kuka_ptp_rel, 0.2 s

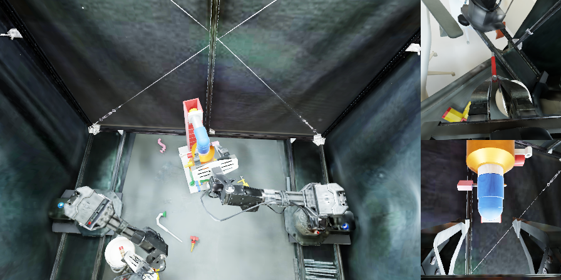R joints 2 9 -22 -58 81 -108, 164 0 401, 83 29 -48, -33 94 0, 61. L joints -26 16 25 -46 86 108, -256 287 94, -45 69 -56, 55 71 44, 11. Camera -207 7 1226, 44 -2 -90, 4 -100 4

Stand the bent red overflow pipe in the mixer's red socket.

R: GRIP(62.0)
L: PTP_REL {A1 0.66, A2 -1.57, A3 -0.73, A4 0.42, A5 -0.03, A6 -8.88}
L: GRIP(0.0)
